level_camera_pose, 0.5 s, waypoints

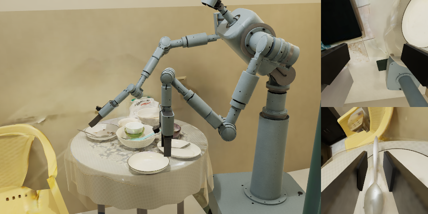R -390 795 1896, -74 67 -10, 8 24 97, 26. L 24 685 1364, 0 100 -3, -10 3 99, 88. Camera 882, 0 34 94, 100 0 0
R403699724426567490508524597026 L506671591500600497490503599088

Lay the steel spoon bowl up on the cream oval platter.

R400711721427567488505523597025
